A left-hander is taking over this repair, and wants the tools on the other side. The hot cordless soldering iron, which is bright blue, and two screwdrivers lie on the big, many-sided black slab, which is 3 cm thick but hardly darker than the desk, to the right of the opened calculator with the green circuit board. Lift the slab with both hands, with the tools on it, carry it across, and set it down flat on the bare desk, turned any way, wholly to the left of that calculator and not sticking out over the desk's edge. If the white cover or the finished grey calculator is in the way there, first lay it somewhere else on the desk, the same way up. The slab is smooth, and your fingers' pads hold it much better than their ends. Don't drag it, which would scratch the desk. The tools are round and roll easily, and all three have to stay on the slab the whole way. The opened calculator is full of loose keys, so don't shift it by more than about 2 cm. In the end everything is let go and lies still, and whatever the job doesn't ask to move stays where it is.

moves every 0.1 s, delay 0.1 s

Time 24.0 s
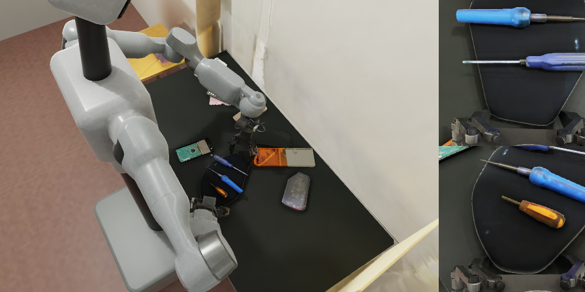C558 R498821379511582556598501480090e493680289 L525819428487594468418508557090e463720496

R505494509503500499488 L493500490498502501488
R505493509502500498488 L493500490498502501488
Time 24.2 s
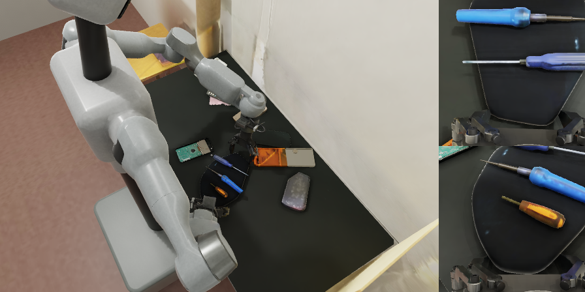C558 R498821379511582556598501480090e493680289 L525819428487594468418508557090e463720496

R505493509502500498489 L493500490498502501489
R506493509 L493500490
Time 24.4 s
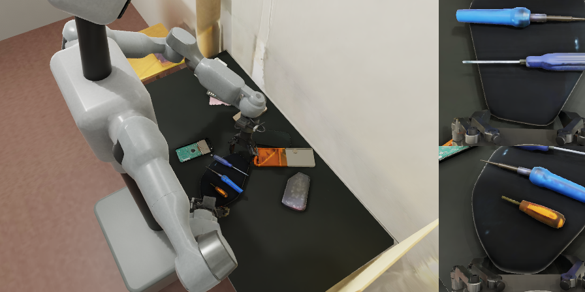C558 R498821379511582556598501480090e493680289 L525819428487594467418508557090e463720496

R506492509503500499490 L493498490
R506490510503500499490 L493497491
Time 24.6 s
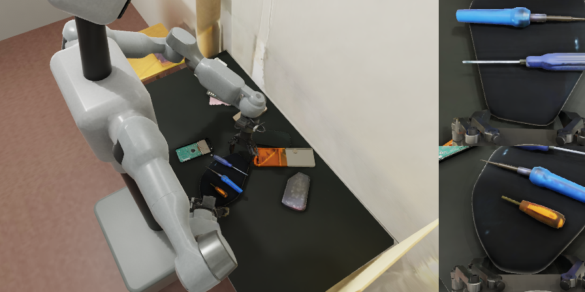C558 R497821379511582556598501480090e493680288 L525819427486594467419508557090e463720496

R507487510503500498490 L494494491
R508485511503500498490 L496491492
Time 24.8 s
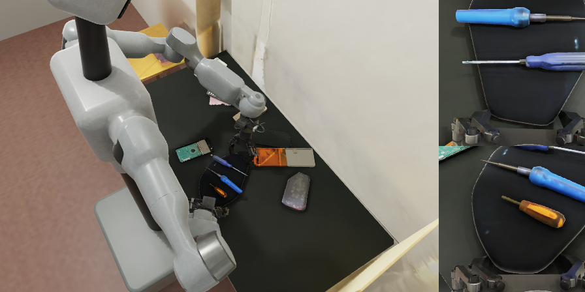C558 R497821379510582556598502480089e492679288 L524819427486593467419508558090e463720496

R509483512503500498490 L497488493
R510483512503500497490 L497488493
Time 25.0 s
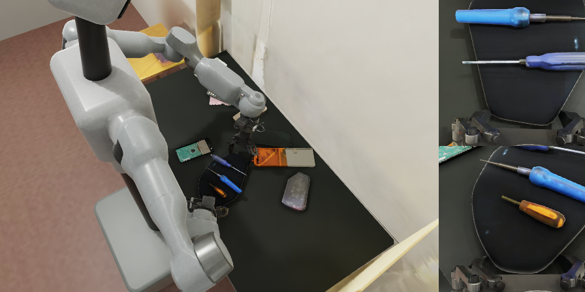C558 R497819379510582556598502480089e490678287 L524818427486593467419508558089e463719497

R509483512503500497490 L497488492
R509483511503500498490 L497489492
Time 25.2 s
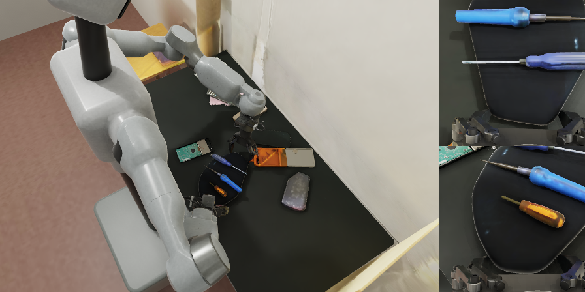C558 R497817379510582556598502480089e488677286 L524816427486594468419508558089e463719498

R510483512503500498490 L497488492
R510483512503501497490 L497488492
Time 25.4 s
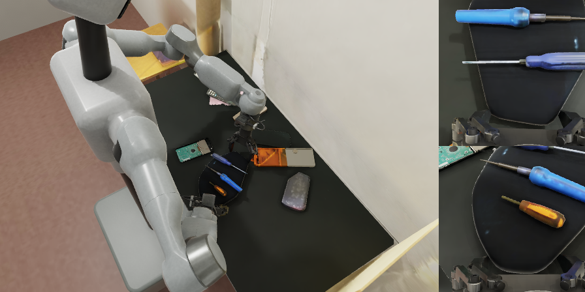C558 R497816379510583556598502480089e486676285 L524814427486594468419508558089e463718498

R509483512503500497490 L497488492
R509483511503500497490 L496488492
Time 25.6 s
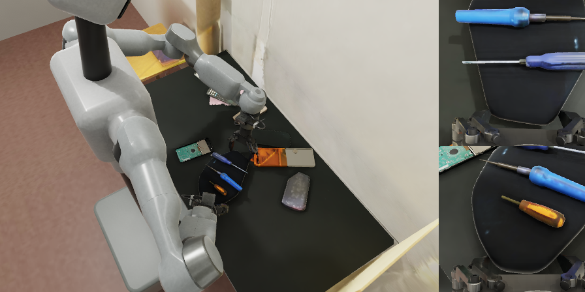C558 R497814379510583555598502479089e485675285 L524813427486594468419508558089e463717499

R510484511503500497490 L497490492
R509486512503500498490 L497492492
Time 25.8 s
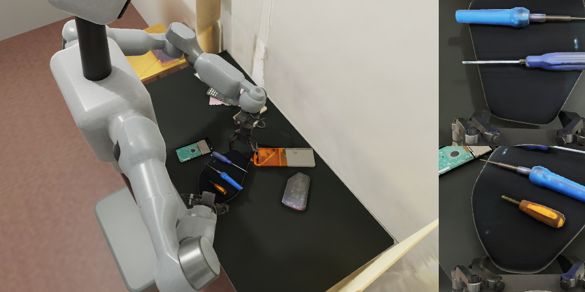C558 R497813379510583555598502479089e483674284 L524811427486594468419508558089e464717499

R509488512503500498490 L496494492e503494501
R509490512504500497490 L496496492e503494500
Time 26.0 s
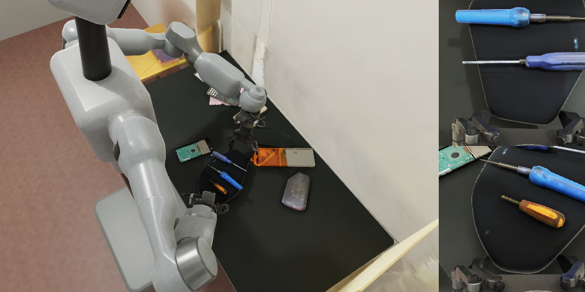C558 R497812379510583555598502480089e482674284 L524810427486594468419508558089e464716499

R509491512504500497490 L496497492
R508491511503500498490 L496497491
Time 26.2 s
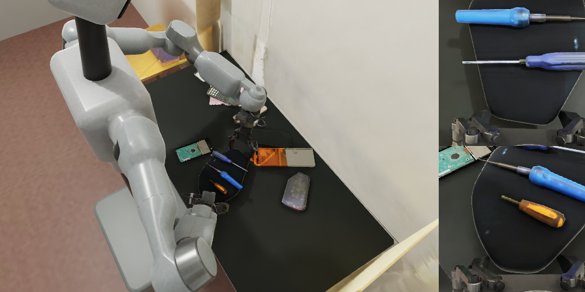C558 R497812379510582556598502479089e482674284 L525810427486594468419508558089e464715500

R508491511503500498490 L496497491
R508491511503500498490 L496497491
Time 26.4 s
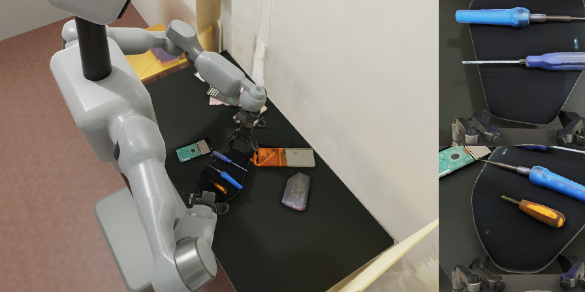C558 R497812379510583556598502479089e482674284 L525810427486594468419508558089e464715500

R508492512503500498490 L496497491
R508492512503500498490 L496497491
R508492512503500498490 L496497491
R508491511503500497490 L496497491
R509491511503500497490 L496497491
R508491512503500498490 L496497491
R508492512503500498490 L496498491
R508491512503500498490 L496498491
R508491512504500498490 L496497492
R508492512504500498490 L496497492
R507492515503499497490 L494497495498500501490
